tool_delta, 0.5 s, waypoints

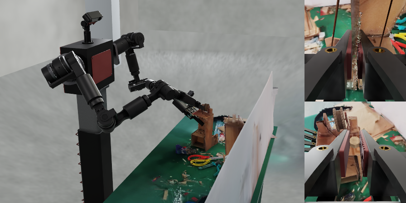R 269 663 1725, 65 52 56, 65 0 -76, 13. L 302 808 1834, 65 49 -58, -66 -1 -75, 4. Camera 948, 0 34 94, 100 0 0

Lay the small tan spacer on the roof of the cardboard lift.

R488493526500500500495 L500500500500500500497
